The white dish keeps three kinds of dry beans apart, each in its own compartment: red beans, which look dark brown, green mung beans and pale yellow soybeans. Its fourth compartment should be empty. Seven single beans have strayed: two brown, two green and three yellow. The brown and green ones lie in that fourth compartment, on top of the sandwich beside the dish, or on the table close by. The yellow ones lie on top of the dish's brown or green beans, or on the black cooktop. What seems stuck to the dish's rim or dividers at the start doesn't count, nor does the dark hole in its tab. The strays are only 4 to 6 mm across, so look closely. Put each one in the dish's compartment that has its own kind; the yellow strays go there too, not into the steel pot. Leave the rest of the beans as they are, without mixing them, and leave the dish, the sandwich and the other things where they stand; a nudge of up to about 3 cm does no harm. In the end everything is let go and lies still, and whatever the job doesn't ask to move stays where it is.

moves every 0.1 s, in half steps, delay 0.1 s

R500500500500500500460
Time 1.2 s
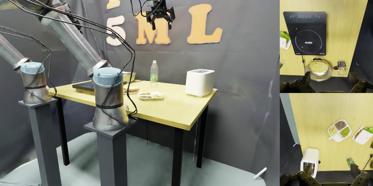C514 R530478491523588541416497554087 L379475588528587540415503553088

R500500500500502500460
R500500500500502500460
hold
R500500500500500500460
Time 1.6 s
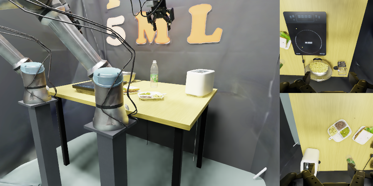C514 R530478491523588541416497554069 L379475588528587540415503553088

R500500500500500500460
R500500500500500500465
R500500500500500500466
R501512506499498503473
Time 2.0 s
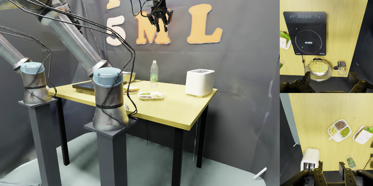C514 R530478491523588541416497554034 L379475588528587540415503553088

R502546524495496507486
R501598553490492515500
R489664588483486522500
R463728619476482526500
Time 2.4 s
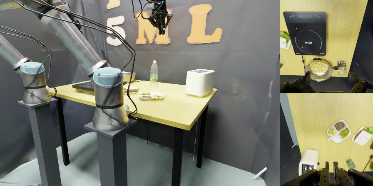C514 R530483493520589540415496553013 L379475588528587540415503553088

R462696601478484522500
R425738613472482523500
R436680581480486517500
R395724586472484516500
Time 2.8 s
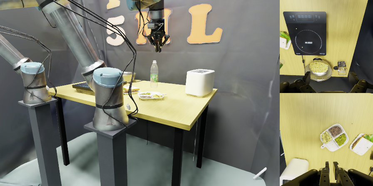C514 R526508506509594532412492547013 L379475588528587540415503553088

R413672562478488510500
R370718562469484511500
R393666544476486507500
R355704533471484505500
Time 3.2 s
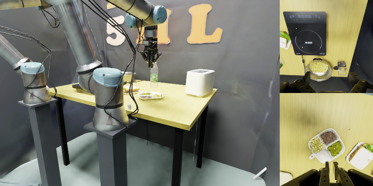C514 R514531515502597522410492543013 L379475588528587540415503553088

R329722516467480503500
R356680507473484502500
R348682489471484498500
R360658475475484496500
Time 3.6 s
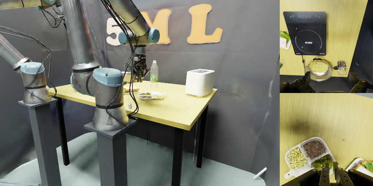C514 R497555518498599510407495537013 L379475588528587540415503553088

R383630471479488496500
R417590477486490496500
R449554484492494498500
R473528490
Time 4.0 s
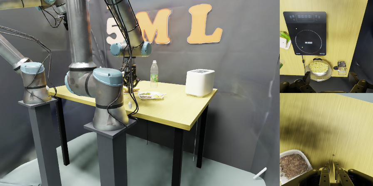C514 R482571516500600502405499532013 L379475588528587540415503553088

R487514494
R494508497
R497504499
hold
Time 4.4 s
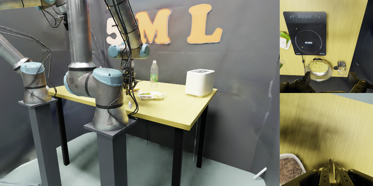C514 R480574515500600500405500531013 L379475588528587540415503553088

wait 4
R502502499
R501506497
R500510496
R499512494
R498514492
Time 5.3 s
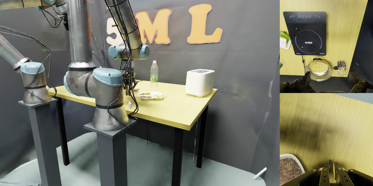C514 R480574515500600500405500531013 L379475588528587540415503553088

R498514492
R498512492
R499512494
R499510494
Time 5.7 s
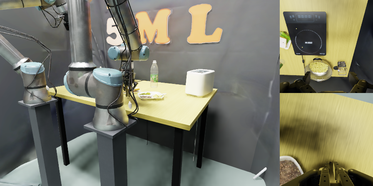C514 R480576514500600500405500531013 L379475588528587540415503553088

R500510496
R500506496
R498506497
R499506498
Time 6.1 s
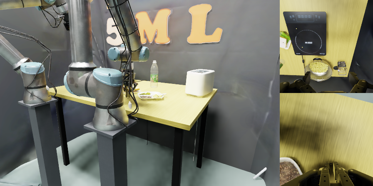C514 R480577513500600500405500531013 L379475588528587540415503553088

R499508498
R499508498
R499510498
R499510498
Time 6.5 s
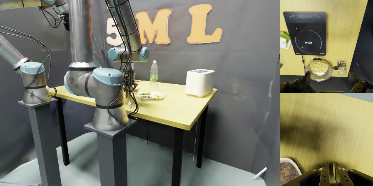C514 R479578513500600500405500531013 L379475588528587540415503553088

R499510498
R499510498
R499508498
R499504498
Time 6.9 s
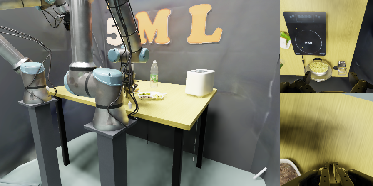C514 R479579513500600500405500531013 L379475588528587540415503553088

hold
hold
hold
hold
R500502500
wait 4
R500500500500502500487
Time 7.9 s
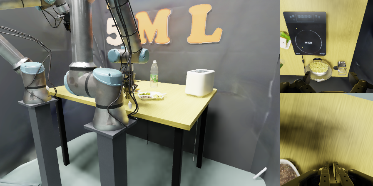C514 R479579513500600500405500531013 L379475588528587540415503553088

R500500500500502500487
R500500500500502500487
hold
R500500500500502500495
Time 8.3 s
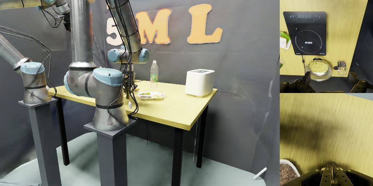C514 R479579513500600500405500532004 L379475588528587540415503553088

hold
hold
R500484500
R500468500
